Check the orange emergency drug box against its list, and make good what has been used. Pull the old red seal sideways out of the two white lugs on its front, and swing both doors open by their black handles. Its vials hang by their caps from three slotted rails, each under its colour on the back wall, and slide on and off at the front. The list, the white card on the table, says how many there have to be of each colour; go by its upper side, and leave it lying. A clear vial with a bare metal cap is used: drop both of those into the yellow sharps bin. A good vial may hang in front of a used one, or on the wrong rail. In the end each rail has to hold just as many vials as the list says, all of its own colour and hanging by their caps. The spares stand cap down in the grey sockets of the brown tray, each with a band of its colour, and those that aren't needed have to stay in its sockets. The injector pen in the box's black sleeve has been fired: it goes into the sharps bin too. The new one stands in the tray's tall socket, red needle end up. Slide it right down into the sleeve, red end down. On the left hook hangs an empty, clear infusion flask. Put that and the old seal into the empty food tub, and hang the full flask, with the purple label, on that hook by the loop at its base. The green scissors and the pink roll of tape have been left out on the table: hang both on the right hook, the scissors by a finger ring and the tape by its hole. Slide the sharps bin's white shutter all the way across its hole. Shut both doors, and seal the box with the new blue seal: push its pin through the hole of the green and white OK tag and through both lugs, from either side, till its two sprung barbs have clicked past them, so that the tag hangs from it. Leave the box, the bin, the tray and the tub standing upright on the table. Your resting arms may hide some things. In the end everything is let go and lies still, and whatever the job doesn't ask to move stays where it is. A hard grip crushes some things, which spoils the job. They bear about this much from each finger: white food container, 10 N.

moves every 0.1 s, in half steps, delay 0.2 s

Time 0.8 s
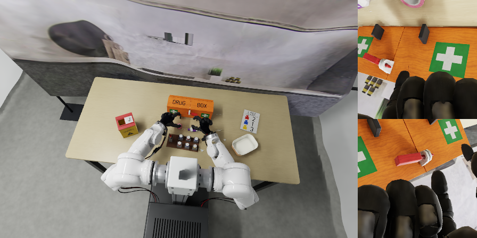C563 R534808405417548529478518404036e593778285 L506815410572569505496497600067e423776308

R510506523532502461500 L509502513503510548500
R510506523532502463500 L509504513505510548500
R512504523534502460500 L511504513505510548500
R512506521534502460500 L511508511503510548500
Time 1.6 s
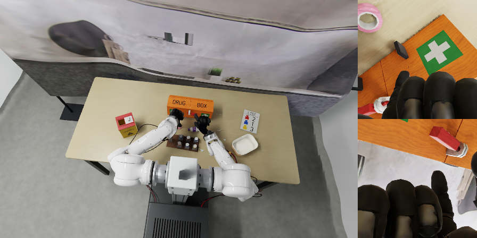C563 R538809413451564559500568426036e594778294 L506819415512599504510495599067e428773329

R506504518525502473500 L502502504501502510500
R505504514515502484500 L504500502
R501502506507500491500
hold
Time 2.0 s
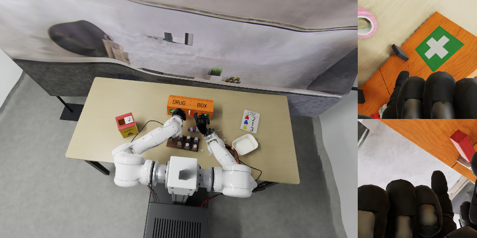C563 R540810417469559574520580444036e594778300 L508820416494600504514496599067e433772335

hold
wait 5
R492516517
R481532532
R483528532
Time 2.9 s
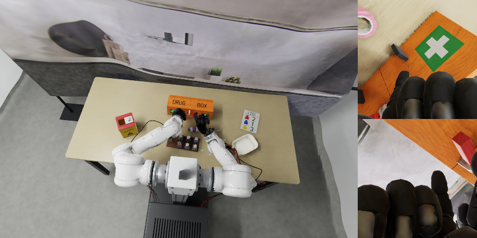C563 R540811418470559575522581446036e593778302 L508820416494600505515496599067e433772335

R492520525
R498514516
R497510510
R498504504498500500464
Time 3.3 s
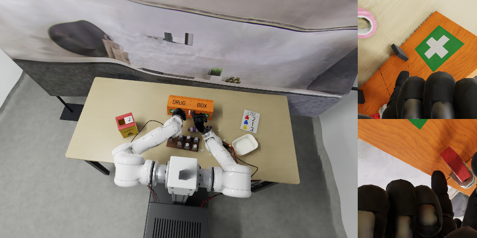C563 R537816423470559576522581446036e587779308 L508820416494600505515496599067e433772335

R500502504498500500464
R502502502498500500488
R502506498498500500489
R502506498498500500489
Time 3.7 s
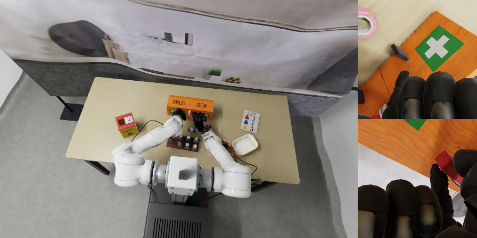C563 R537816424470558576522581446015e586779310 L508820416494600505515496599067e433772335

R502504498
R502504498
R502504498
R502504500
R502504500
R502504500
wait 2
R516502496
R532500495
R549500491
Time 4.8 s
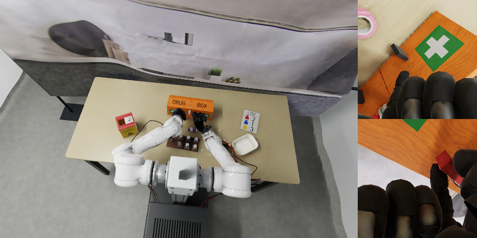C563 R537816424470559575522581446015e587779309 L508820416494600505515496599067e433772335

R563502490
R543496492502502500490
R523490494502500502491
R508490497502500502491
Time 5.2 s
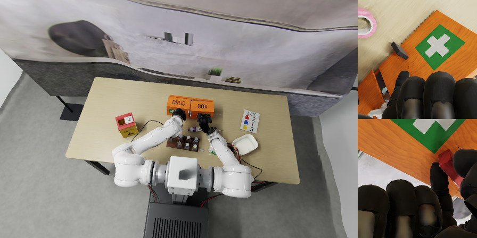C563 R547817422471560575522580444013e591778307 L508820416494600505515496599067e433772335

R502492502
R498490502
R498490502
R496490502
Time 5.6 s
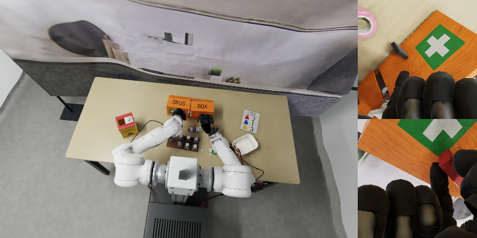C563 R549817421471560575522580444013e592778306 L508820416494600505515496599067e433772335

R498490504
R498492502
R498494502
R498496502
hold
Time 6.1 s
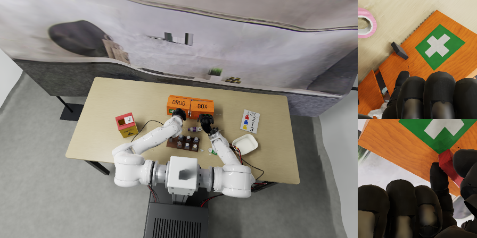C563 R549817421471559575522580445013e592778306 L508820416494600505515496599067e433772335

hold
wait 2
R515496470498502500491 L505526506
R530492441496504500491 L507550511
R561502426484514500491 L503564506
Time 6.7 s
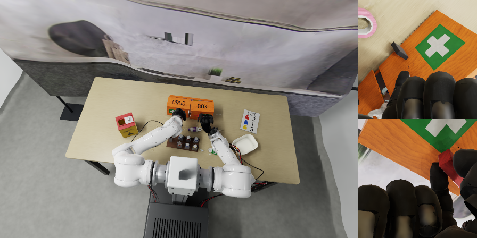C563 R549816420471559575521581445013e594777304 L508820416494600505515496599067e434772335

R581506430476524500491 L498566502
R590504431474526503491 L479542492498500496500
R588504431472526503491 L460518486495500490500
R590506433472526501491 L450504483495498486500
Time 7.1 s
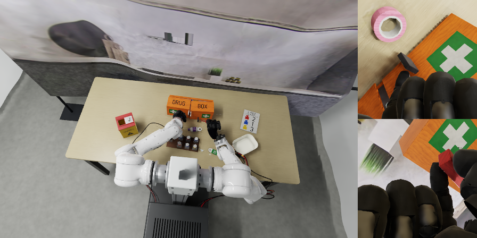C563 R563816408480568571513573433013e604773289 L508831418495600505516496599067e435774334

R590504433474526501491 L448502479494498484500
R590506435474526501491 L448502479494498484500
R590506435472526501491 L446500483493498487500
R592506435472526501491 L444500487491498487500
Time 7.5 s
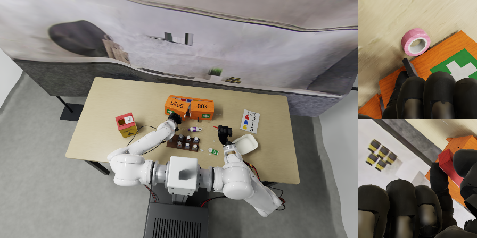C563 R583817395493581559497559419013e614762275 L501833413505600501516498599067e427773328

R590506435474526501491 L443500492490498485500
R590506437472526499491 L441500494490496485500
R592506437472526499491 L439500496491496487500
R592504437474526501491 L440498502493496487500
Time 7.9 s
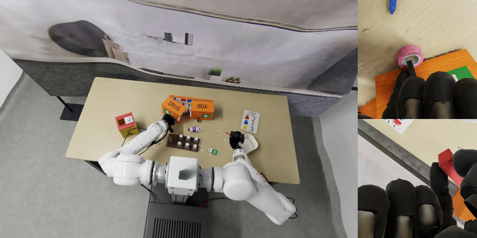C563 R603818383502591542478541412013e622749267 L492833410517598493516504599067e417770323

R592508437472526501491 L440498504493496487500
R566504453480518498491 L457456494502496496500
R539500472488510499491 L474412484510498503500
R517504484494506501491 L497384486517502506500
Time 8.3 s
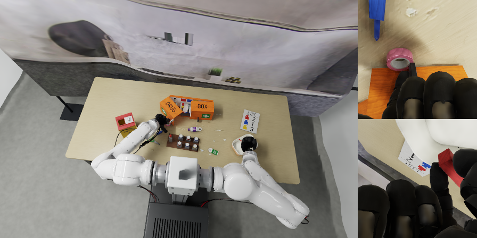C563 R620820372507597524462525411013e628737264 L483833409527596488516508598067e411766319

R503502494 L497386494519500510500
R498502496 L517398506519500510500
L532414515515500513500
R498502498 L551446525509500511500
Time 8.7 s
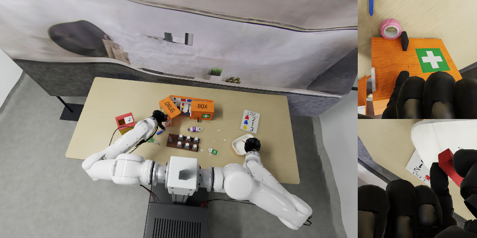C563 R626819368509598520458522412012e628734264 L479811407520598499514498599067e404760317

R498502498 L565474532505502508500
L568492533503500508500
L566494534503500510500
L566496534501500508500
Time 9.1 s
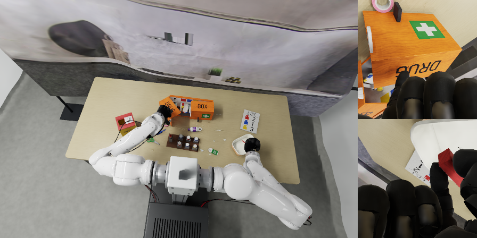C563 R625820368509598519458521412012e628734264 L488803413511599505515493599067e411763325

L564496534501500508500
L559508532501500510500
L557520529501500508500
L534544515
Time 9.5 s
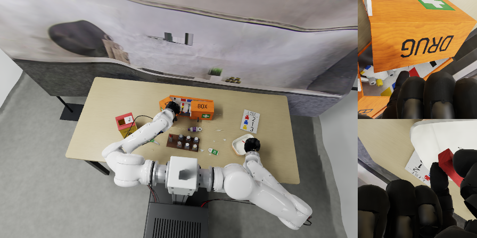C563 R625820368509598519458521412012e628734264 L501802420504600507515493599067e423768334

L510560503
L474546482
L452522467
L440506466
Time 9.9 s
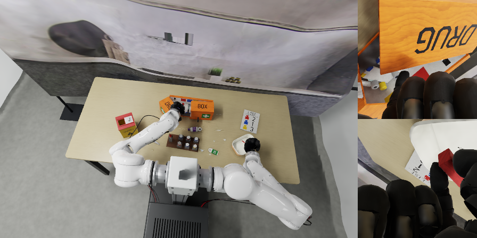C563 R625820368509598519458521412012e628734264 L506810422502600507515493599067e429769337

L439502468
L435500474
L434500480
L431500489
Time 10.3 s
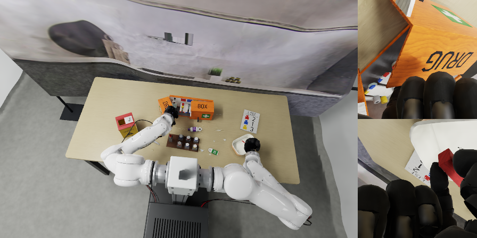C563 R625820368509598519458521412012e628734264 L495812416502600507515493599067e419768330

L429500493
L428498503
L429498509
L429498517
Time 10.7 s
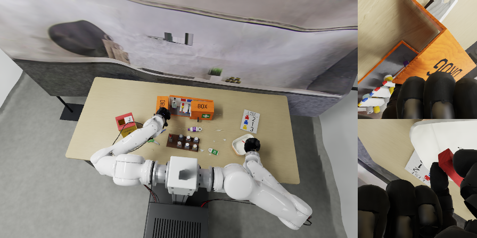C563 R625820368509598519458521412012e628734264 L481812414502600507515493599067e409763324

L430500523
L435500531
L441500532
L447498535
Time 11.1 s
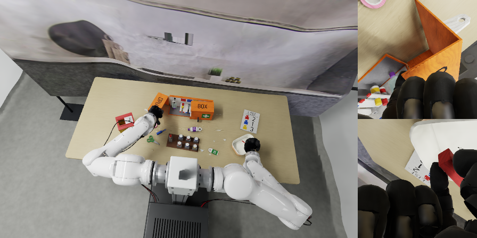C563 R625820368509598519458521412012e628734264 L469812417502600507516493599067e403757321

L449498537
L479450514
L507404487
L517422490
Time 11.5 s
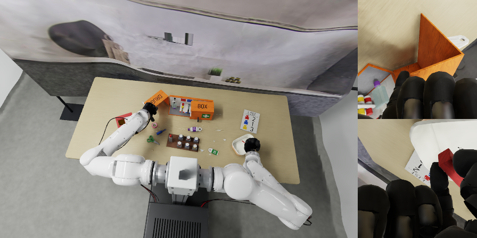C563 R625820368509598519458521412012e628734264 L459812422502600506515494599067e401754322

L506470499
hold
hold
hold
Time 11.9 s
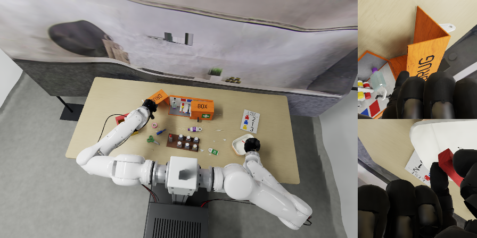C563 R625820368509598519458521412012e628734264 L461801421502600507515493599067e399751322

hold
R500522500
R500542500
R502552500
R502550502
R502536502
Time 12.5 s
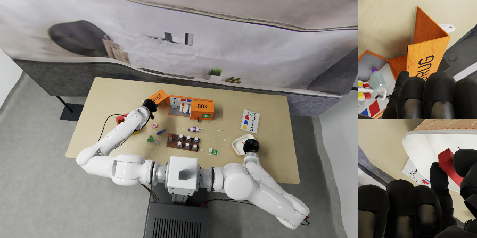C563 R625825368509598519458521412012e627737264 L461800421502600507515493599067e399751322

R501536490
R500500500500500500492
R500500500
R502510500
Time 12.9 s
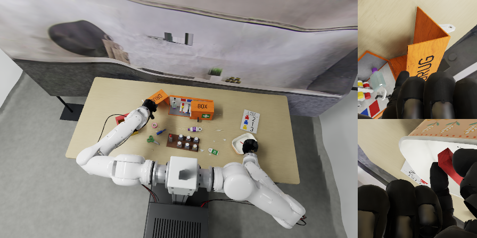C563 R625826370510597522459524412012e626741265 L461800421502600507515493599067e399751322

hold
hold
hold
hold
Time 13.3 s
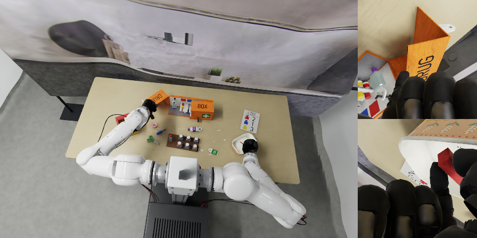C563 R625827370510597521459524412012e626741265 L461800421502600507515493599067e399751322

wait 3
R499502514
R499504526
R499512526
R498522520
R499534508
R500534504
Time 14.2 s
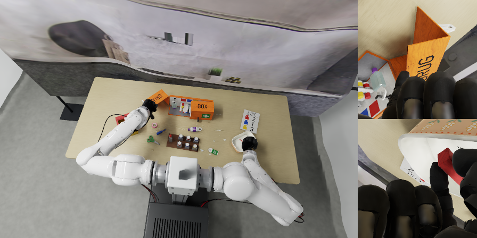C563 R625828374510597522459524412012e625744267 L461800421502600507515493599067e398751322

R500520500502500500516
R500508500502500500516
R502500502500500500510
hold
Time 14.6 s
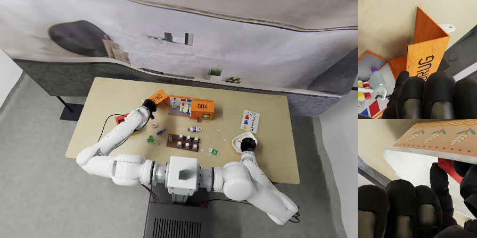C563 R624833375510597522459524412016e623749268 L461800421502600507515493599067e398751322

hold
hold
hold
R500482500
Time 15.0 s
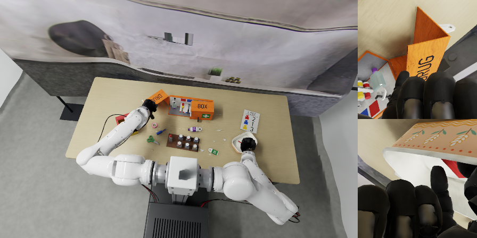C563 R625834375510597522459524412021e623748268 L461800421502600507515493599067e398751322

R500468500
R484432502501496494523
R468406501503492490523
R433408509504482481510
R412426507504474476500
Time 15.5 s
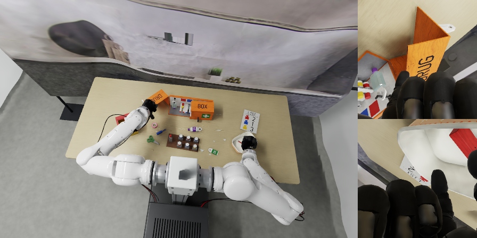C563 R624827375511597522460524412033e626743268 L461800421502600507515493599067e398751322

R395444512503472474500
R391454519503472472500
R388466529505470471500e485550512
R389474537507468471500e472572505
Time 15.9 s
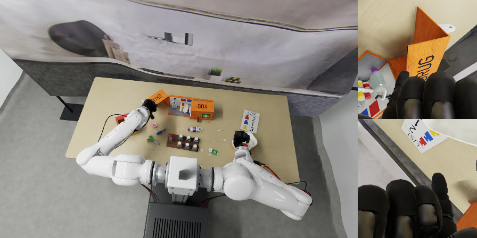C563 R606809378527592529483534407042e631735273 L461800421502600507515493599067e398751322

R389484539505472471500
R390486543505472469500
R390490547505470471500
R394494549505470471500
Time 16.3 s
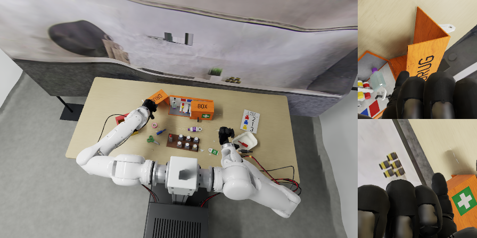C563 R584804386541582540513538408042e626748276 L461800421502600507515493599067e398751322

R394498549507470469500
R392500551507470469500
R394504551505470469500
R395504553505470467500
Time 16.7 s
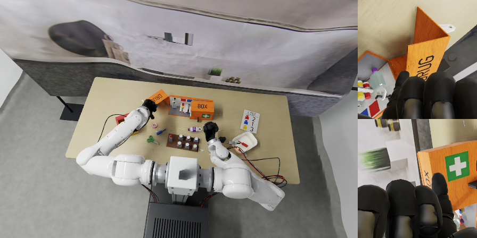C563 R562802395548570553541535416042e617762285 L461800421502600507515493599067e398751322

R395508553505472467500
R395508553507470469500
R397514554507470469500
R401518556505472467500
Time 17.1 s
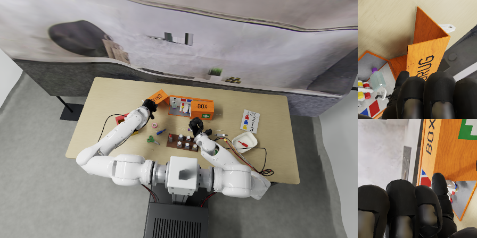C563 R541804406551555566566525429042e607771298 L461800421502600507515493599067e398751322

R401524558505472467500
R404526562505472469500
R412540563505474469500
R418546564505476471500
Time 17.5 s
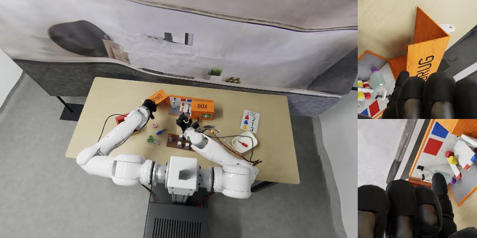C563 R520807417546541579583511446042e595773314 L461800421502600507515493599067e398751322

R424556564503476474500
R426558568505476473500e420464586
R451546551504484480500e438464568
R473528535504490483500
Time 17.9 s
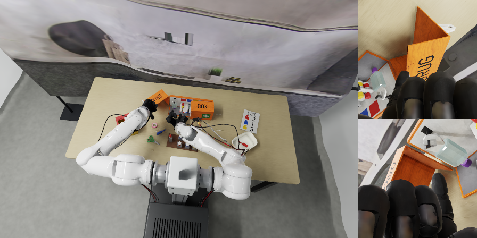C563 R504816428539532587592497460043e582772328 L461800421502600507515493599067e398751322

R489514515501496492500
R496504502
hold
hold
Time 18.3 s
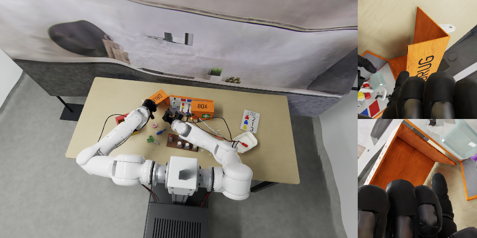C563 R497822436535526590594488467043e572767338 L461800421502600507515493599067e398751322

R504502520
R508504539
R513500551
R515500551
R512500541
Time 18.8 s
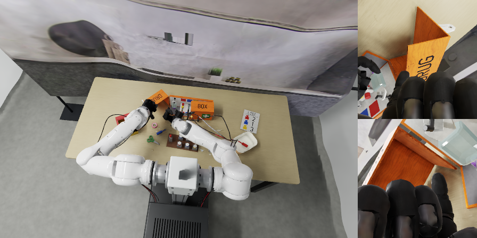C563 R497823440534526590594488468043e570765340 L461800421502600507515493599067e398751322

R511500533
R506500521e487484515
R505500514e491486513
R501498506502498498460
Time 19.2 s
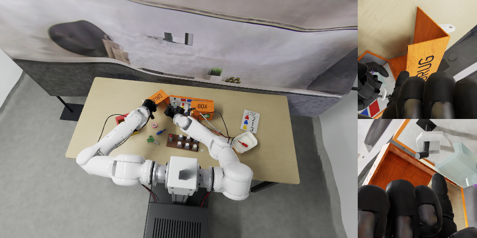C563 R499823447534526590594488468043e565763343 L461800421502600507515493599067e398751322

R498498502500500500460
R498498500500500500471
R498498500500500500471
R498498500502500500471
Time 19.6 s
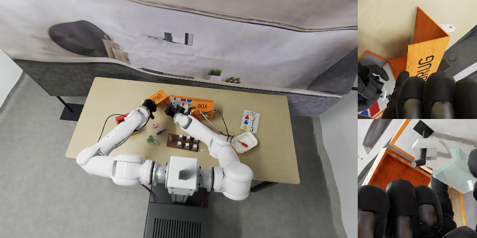C563 R500823449535526590594487467032e564761344 L461800421502600507515493599067e398751322

hold
hold
hold
hold
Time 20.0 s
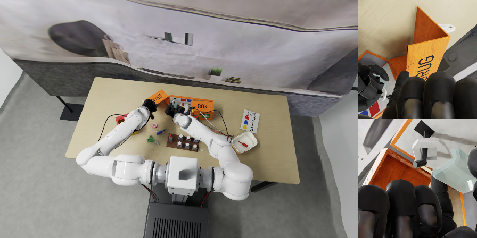C563 R500823449535526590594488467032e564761344 L461800421502600507515493599067e398751322

R500494500
R500486500
R499488486
R497492472
R492494463
